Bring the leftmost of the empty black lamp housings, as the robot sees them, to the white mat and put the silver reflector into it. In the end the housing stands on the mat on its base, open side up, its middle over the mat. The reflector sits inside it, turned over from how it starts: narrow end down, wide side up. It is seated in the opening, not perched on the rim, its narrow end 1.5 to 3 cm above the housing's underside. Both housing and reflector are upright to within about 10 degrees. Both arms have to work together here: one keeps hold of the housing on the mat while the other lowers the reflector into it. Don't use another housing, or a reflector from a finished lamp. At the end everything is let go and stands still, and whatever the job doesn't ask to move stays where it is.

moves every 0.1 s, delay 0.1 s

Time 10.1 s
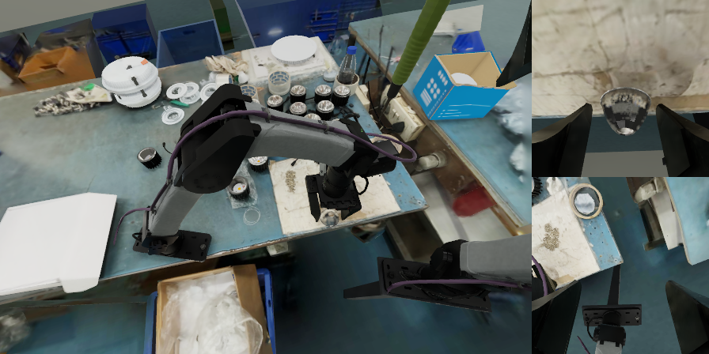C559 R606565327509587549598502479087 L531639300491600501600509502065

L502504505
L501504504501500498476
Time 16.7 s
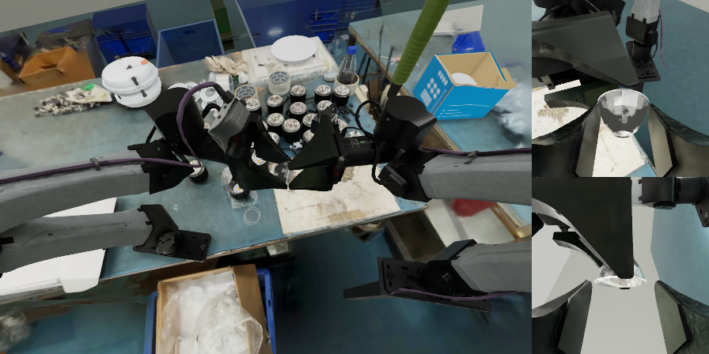C559 R502586301400501494501600496065 L504584304597499475475502403047

R498499506501502500477
R499501504500502500486
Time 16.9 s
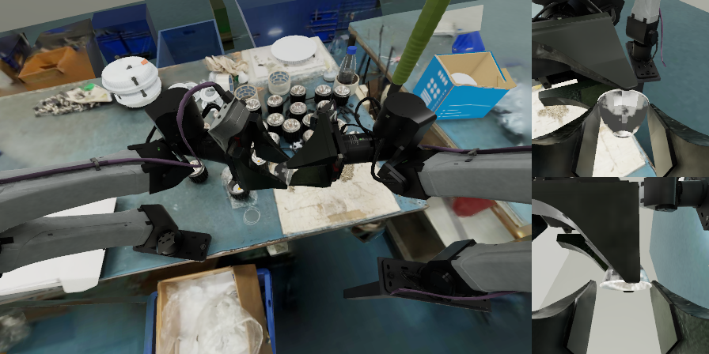C559 R501586302400501494501600497051 L504584304597499475475502403047

R499499504500502500494 L500502500
R499499503500502500494 L500502500
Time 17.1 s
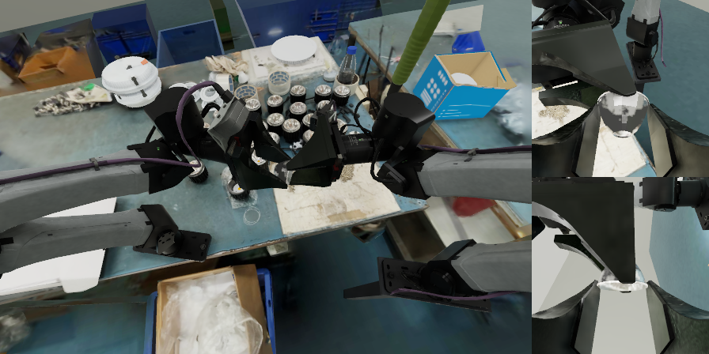C559 R501586302400501494502600496047 L504584304597499475475502403047

R499499503500502500494 L500502500
R499499503500502500504 L500502500
R499499503 L500502500
R499499503
R499499503
R499499503
R500499503
R500499502
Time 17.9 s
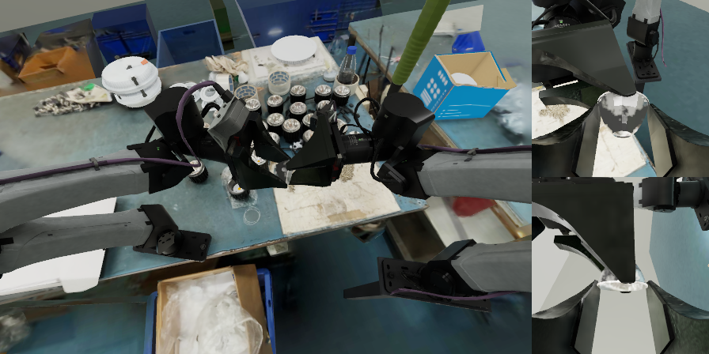C559 R501586302400502494502600496047 L504584304597499475475502403047

R500499502
R500499502
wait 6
R500499501 L495501501499500500523
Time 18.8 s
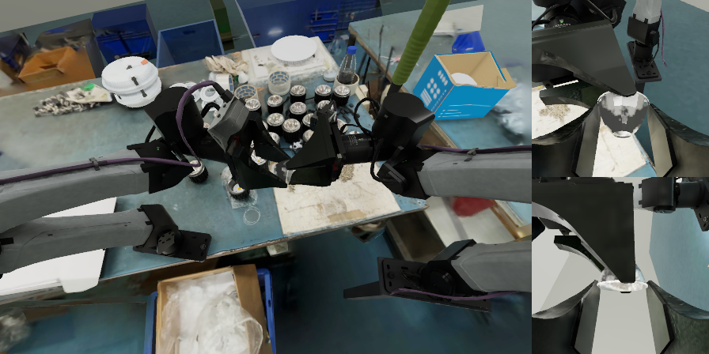C559 R501586302400502495502600496047 L504584304597499476476502403047

R501499501 L491501502499500500523
R507500496 L482503511500497501532
